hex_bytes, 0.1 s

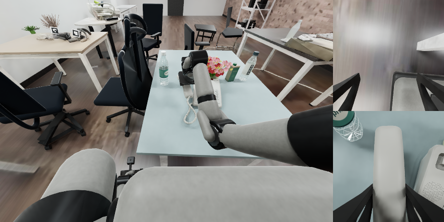R 107 384 599, -9 80 59, 99 -2 17, 45. L -216 846 239, -4 91 42, 100 0 9, 89. Base. Camera 478, 0 72 69, 100 0 0

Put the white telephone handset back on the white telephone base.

7C788F7C57A8846883FFF80080080080080080002D800800800
